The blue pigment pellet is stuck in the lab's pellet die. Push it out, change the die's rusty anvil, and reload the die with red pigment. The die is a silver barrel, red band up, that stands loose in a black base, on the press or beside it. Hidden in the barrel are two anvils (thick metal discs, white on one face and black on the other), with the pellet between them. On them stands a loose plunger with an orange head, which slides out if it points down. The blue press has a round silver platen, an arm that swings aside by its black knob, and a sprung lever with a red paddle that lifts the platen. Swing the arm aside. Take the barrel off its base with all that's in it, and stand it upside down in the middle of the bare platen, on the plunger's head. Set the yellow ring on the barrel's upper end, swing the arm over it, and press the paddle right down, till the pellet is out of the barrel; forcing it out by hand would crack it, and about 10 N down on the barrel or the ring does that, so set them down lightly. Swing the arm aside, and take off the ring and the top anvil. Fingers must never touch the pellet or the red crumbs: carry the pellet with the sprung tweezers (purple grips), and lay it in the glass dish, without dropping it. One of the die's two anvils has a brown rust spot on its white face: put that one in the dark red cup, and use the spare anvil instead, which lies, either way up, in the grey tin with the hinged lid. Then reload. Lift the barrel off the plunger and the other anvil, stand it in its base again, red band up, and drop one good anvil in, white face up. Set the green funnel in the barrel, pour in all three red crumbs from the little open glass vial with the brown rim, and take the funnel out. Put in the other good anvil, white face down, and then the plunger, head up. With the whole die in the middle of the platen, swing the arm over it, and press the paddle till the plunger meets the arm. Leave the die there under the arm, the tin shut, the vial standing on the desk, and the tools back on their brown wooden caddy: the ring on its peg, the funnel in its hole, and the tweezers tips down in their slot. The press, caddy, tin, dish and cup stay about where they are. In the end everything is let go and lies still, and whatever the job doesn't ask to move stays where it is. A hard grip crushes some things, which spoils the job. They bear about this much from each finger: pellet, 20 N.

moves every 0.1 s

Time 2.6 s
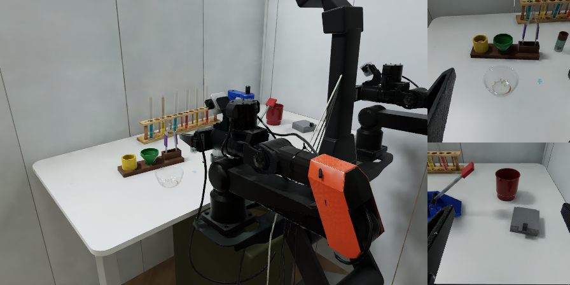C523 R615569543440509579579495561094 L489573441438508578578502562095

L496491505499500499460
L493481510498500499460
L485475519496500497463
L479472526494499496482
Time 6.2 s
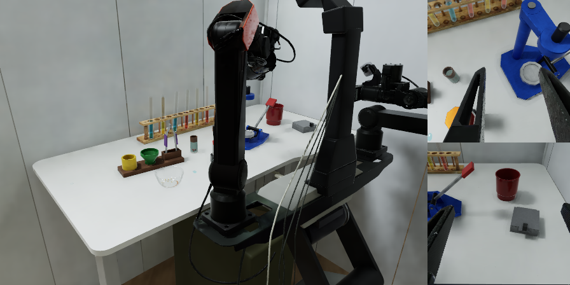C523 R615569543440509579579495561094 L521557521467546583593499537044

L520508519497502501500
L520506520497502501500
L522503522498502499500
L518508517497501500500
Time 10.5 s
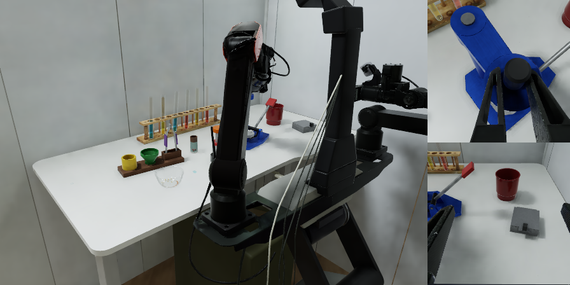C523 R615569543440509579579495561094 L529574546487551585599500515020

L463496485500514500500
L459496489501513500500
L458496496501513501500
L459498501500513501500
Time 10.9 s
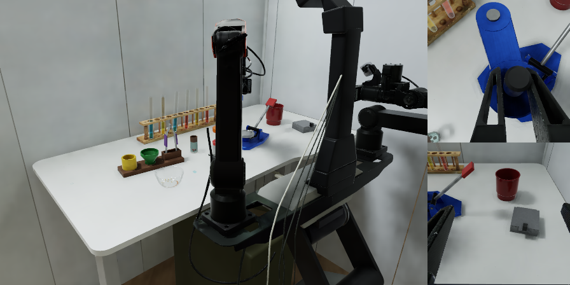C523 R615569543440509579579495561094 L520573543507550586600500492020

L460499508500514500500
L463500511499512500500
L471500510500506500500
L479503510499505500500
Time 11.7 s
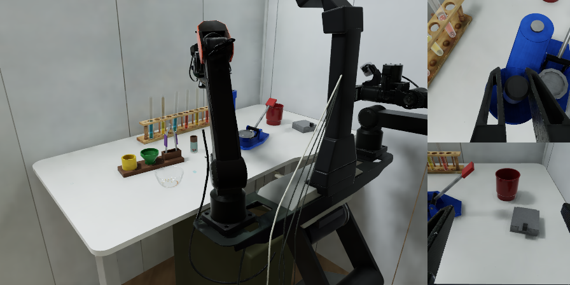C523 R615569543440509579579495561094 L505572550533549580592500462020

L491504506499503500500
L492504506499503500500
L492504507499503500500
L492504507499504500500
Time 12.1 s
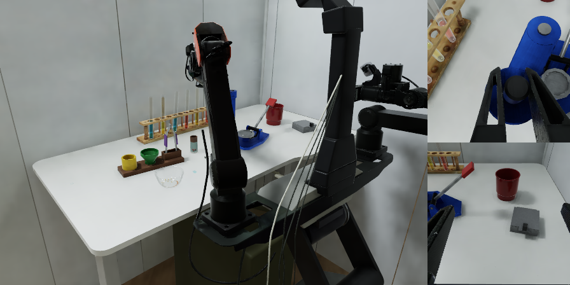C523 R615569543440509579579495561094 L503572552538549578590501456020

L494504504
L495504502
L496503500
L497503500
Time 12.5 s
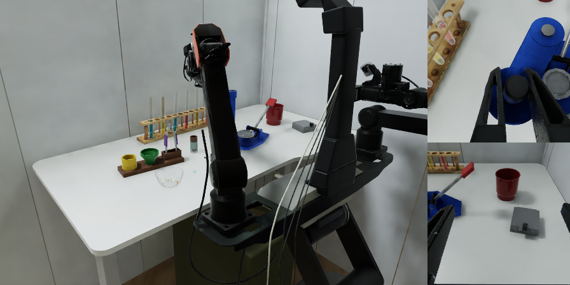C523 R615569543440509579579495561094 L503572553540549578589500454020

L497503500
L497503499
L497503499
L498502500
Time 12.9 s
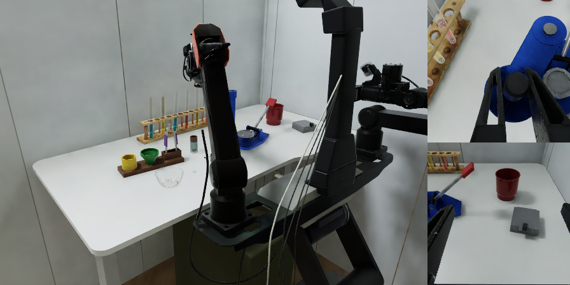C523 R615569543440509579579495561094 L502572553540549578589500455020

hold
hold
hold
hold
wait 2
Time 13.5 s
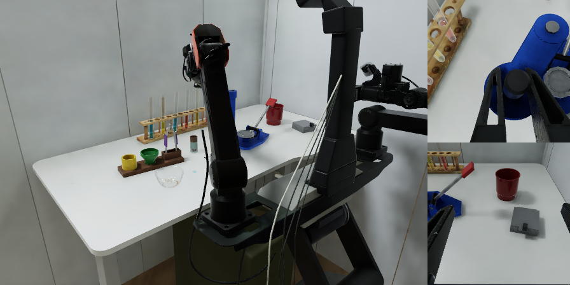C523 R615569543440509579579495561094 L502573553539550577589500455020

L501500500500500500524
L500500500500500500524
L501499500500500500512
hold
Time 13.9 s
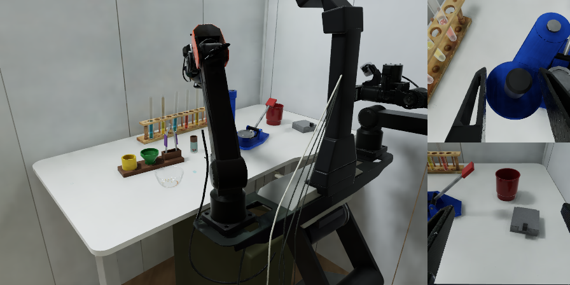C523 R615569543440509579579495561094 L502573553539550577589500455043

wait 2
L498493493
L495487486
L490482476
L488480468
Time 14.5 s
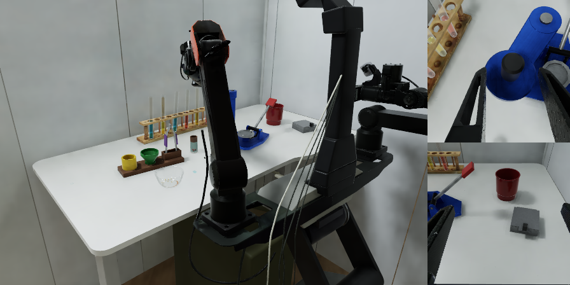C523 R615569543440509579579495561094 L500570549539550577589500455043

L491486477
L494493475502500500525
L496501468502502500525
L496506471500500499513
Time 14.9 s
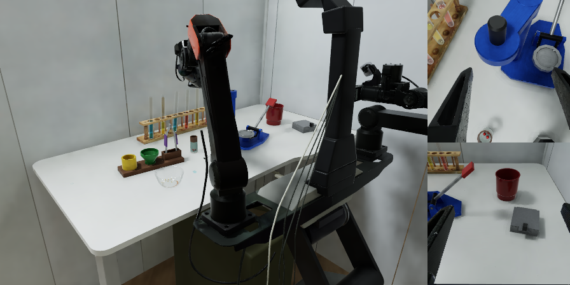C523 R615569543440509579579495561094 L498569537540550577589500454067

L496506473
L499509469502501500500
L499511469
L499513469
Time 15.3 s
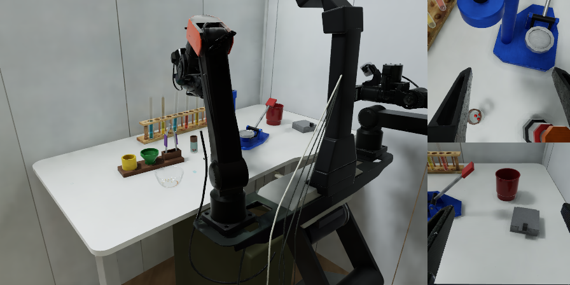C523 R615569543440509579579495561094 L497574527541549577588500453067

L500513468
L500515468
L500515468501500500500
L500516466
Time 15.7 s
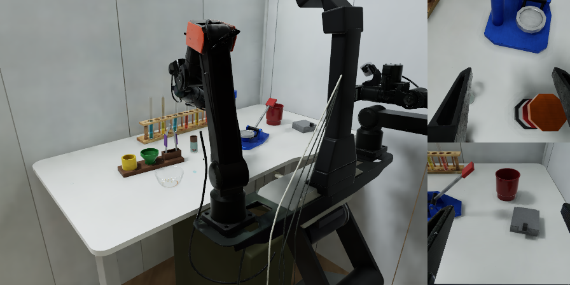C523 R615569543440509579579495561094 L498580515541549577588501453067

L500516467
L500515469501500499500
L500513473
L500513476
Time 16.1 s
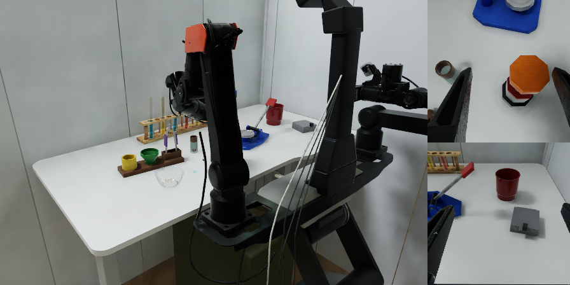C523 R615569543440509579579495561094 L498586504542548577588500452067

L500510481
L500506486
L500505489
L501504490
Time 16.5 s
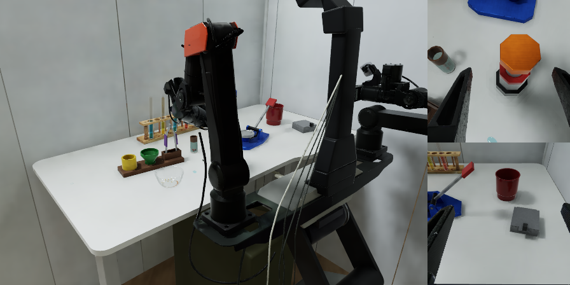C523 R615569543440509579579495561094 L498589499542548577588500452067

L501504491
L501503492
L501503492
L501504491
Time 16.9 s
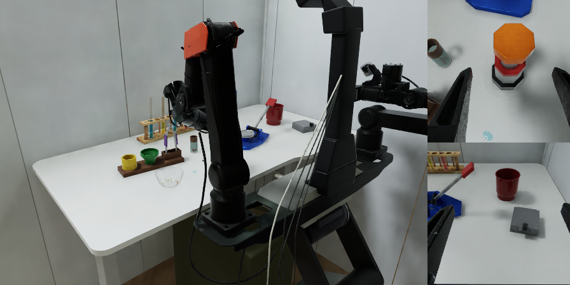C523 R615569543440509579579495561094 L498591496542548577588500452067

L501504492
L500502495
L500500497
hold
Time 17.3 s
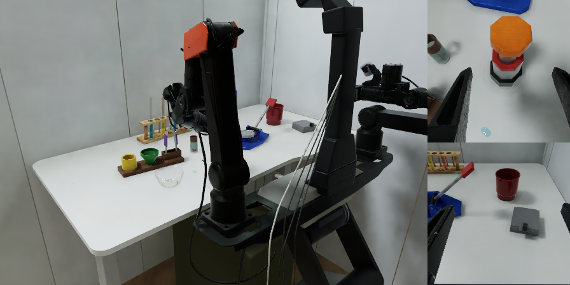C523 R615569543440509579579495561094 L498591495541548578588500453067

hold
hold
hold
hold
hold
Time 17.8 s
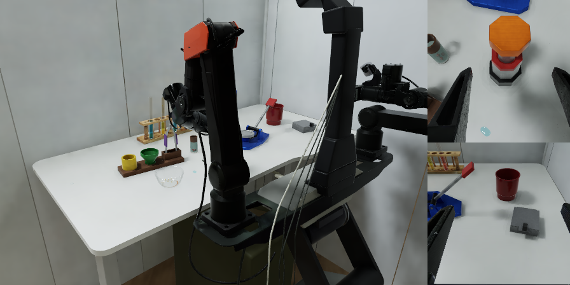C523 R615569543440509579579495561094 L498591494542547578588500453067

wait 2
L502506503
L504511506
L507518508
L509523509
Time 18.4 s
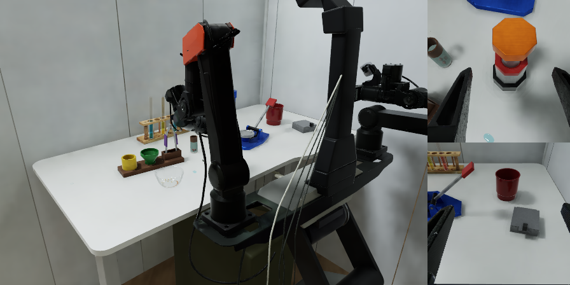C523 R615569543440509579579495561094 L499594497540546579588503453067

L509525510498501498500
L509526510497502498500
L509527510497501498500
L509526510497501498500
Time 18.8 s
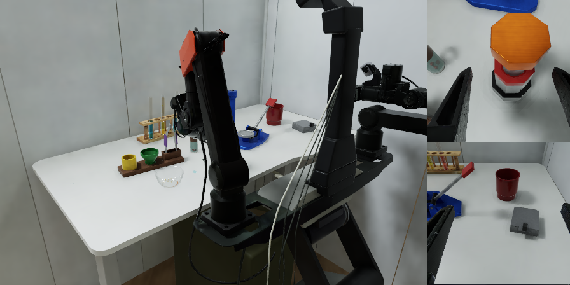C523 R615569543440509579579495561094 L501601501541545579588502452067

L508520505497501499500
L507518504
L506515506
L506515506
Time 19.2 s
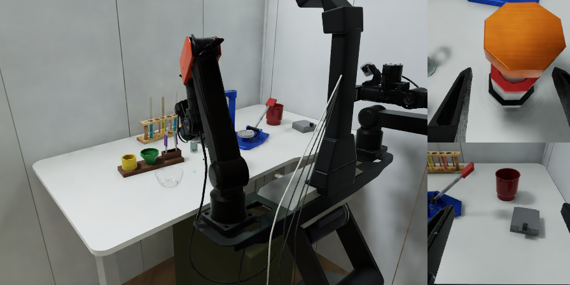C523 R615569543440509579579495561094 L503606504542546578588502452067

L505513503
L504511503
L503509504
L503509505
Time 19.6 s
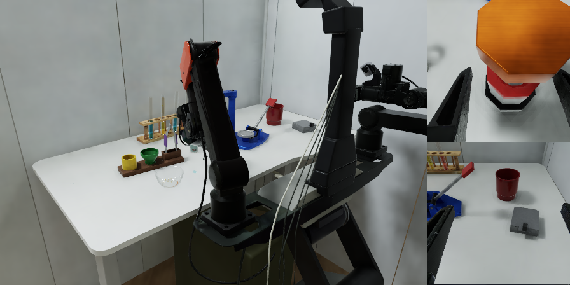C523 R615569543440509579579495561094 L504609505542547578588501452067

L503508505
L503508504
L502507504
L502504503
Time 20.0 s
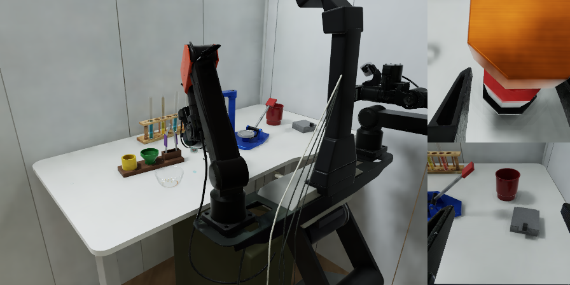C523 R615569543440509579579495561094 L505612506542547577588500452067

L501502503
L500501503501500500462
L500501503501500500462
L501501501500500500477
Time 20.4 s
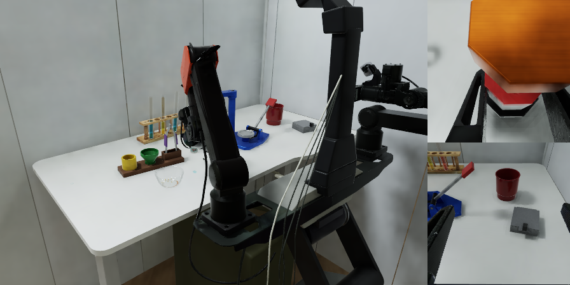C523 R615569543440509579579495561094 L505612506542547578588501452042

L501501501500500499489
L500501501500500500488
L500501500500500500488
hold
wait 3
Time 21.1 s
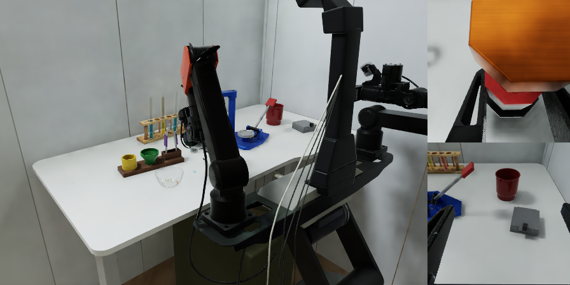C523 R615569543440509579579495561094 L505612506542546578588501452042

R496491505499500499460 L501497500
R492482511498500499460 L501492501
R487478518496500497468 L500487501
R483478522496500497486 L500483500
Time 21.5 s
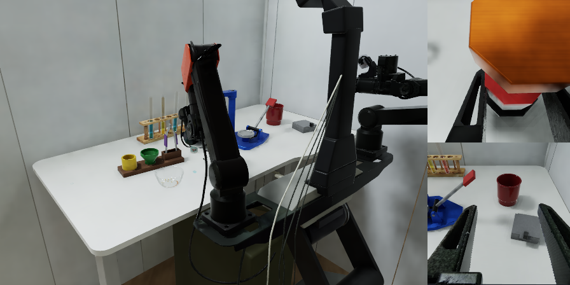C523 R610563547438512578578496563051 L505611506542549576588498452042

R485483522496501497495 L500481502
R487487526496503497500 L499476504506501502490
R482488528496501497500 L499474505507502503490
R476490524495498497500 L499474505507502503490
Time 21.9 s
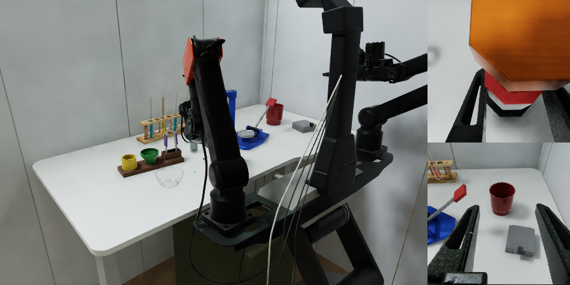C523 R605557557441517579580495560048 L505607505543549576587499452042

R469495519492494499500 L501471507511504507490
R470497521490495501500 L503468509515507510490
R471502512486493503500 L506467510517508511490
R474504503484492504500 L507467510518508512490
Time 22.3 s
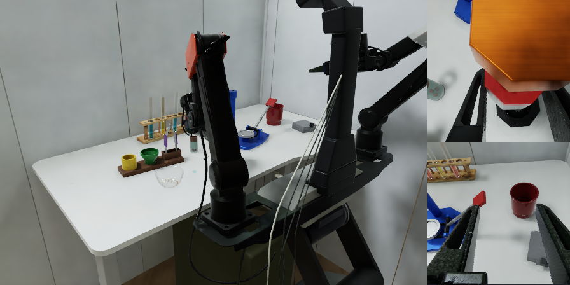C523 R594556563434527570574508567048 L507600507544543579582517445042

R477504495484491505500 L509468511519508512490
R477503492484491505500 L509469511518509512490
R477504490484491505500 L510470510518509512490
R476504488485490505500 L510469510518508511490
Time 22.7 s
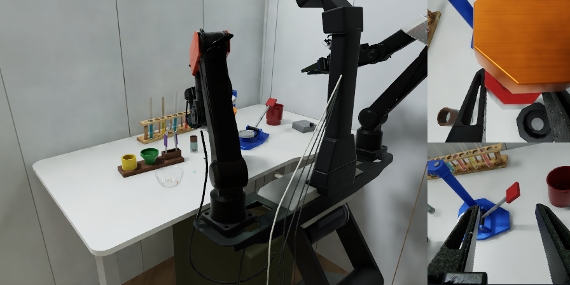C523 R586557560425534556565527571048 L510593510546536581572538442042

R476505486484489505500 L511468511519508512490
R477505485484489504500 L511468511519509512490
R478504486485490504500 L511468511520509511490
R477503485485489505500 L510468510520508511490
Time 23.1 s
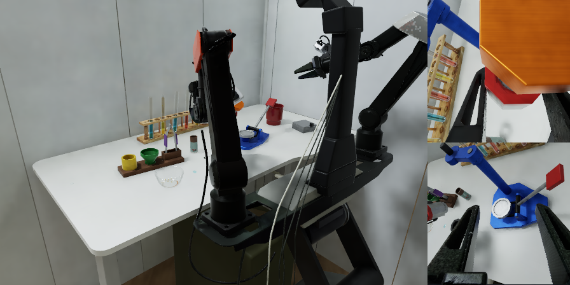C523 R577558554415539536552547571048 L514585514551527582558560445042

R477503484484489504500 L511470510519508511490
R477503484485489504500 L511470509519508511490
R477503483485488504500 L511469509519508511490
R477504483485488503500 L511469509519508511490
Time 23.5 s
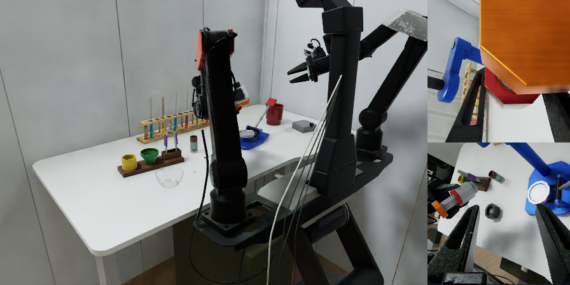C523 R567560546408538510535568564048 L518578517557517580539580455042

R478503484485489503500 L512469509520508511490
R478502484485489503500 L512469508520508511490
R478502483485488503500 L512470508519508511490
R477502483485488503500 L511471508519507511490
